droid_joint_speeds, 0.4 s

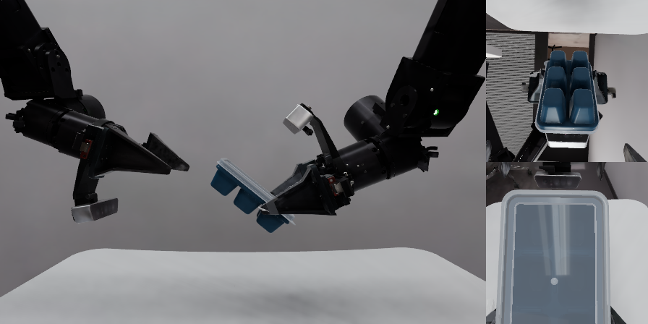R joints 18 115 58 7 -60 -47, 351 -35 135, 3 93 -37, 100 -4 -2, 68. L joints -7 112 69 -31 69 -105, 352 93 184, -5 -94 -34, 100 -4 -2, 88. Camera -47 -2 204, 100 1 -4, 1 -100 -1

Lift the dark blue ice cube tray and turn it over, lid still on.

[0.00, 0.00, 0.00, -0.01, 0.00, -0.01, 0.41, -0.29, 0.07, -0.16, 0.82, -0.14, -0.64, 0.00]
